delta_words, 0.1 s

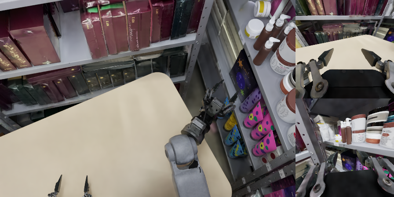R 291 952 456, 62 5 78, 78 -2 -62, 62. L -259 1070 163, 3 23 97, 100 1 -3, 88. Camera 1181, 0 92 40, 100 0 0

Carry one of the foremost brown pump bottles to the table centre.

R right 19 up 26 away 28 tipaway 3 cw 8 tipright 1 open 1
